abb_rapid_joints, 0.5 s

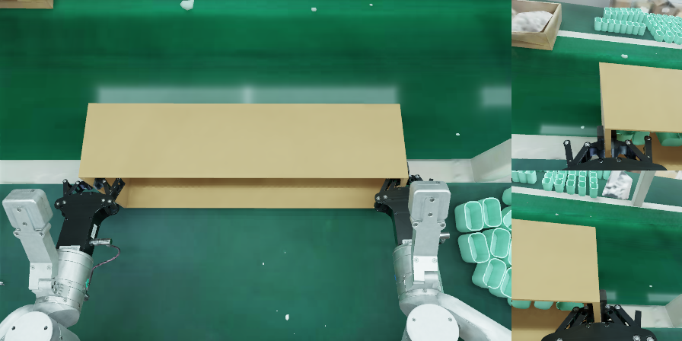R joints 12 58 -57 -118 55 5 -54, 453 -240 124, 91 -7 -40, 0 -99 16, 7. L joints 9 49 30 -116 -58 3 36, 457 229 127, 92 -7 -39, 0 -99 17, 6. Camera 300 -7 856, 21 -1 -98, -2 -100 1
T_ROB_R: MoveAbsJ [11.8,58.2,-56.5,-117.6,55.1,4.9,-54.5], vmax, fine, tool0;
T_ROB_R: g_MoveTo 6.5;
T_ROB_L: MoveAbsJ [8.6,49.4,30.1,-115.8,-57.8,2.5,35.7], vmax, fine, tool0;
T_ROB_L: g_MoveTo 6.1;

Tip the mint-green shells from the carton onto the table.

T_ROB_R: MoveAbsJ [16.7,55.3,-49.3,-121.5,78.0,26.1,-63.0], vmax, fine, tool0;
T_ROB_R: g_MoveTo 0.0;
T_ROB_L: MoveAbsJ [3.1,52.7,23.5,-119.8,-78.0,26.6,39.8], vmax, fine, tool0;
T_ROB_L: g_MoveTo 0.0;
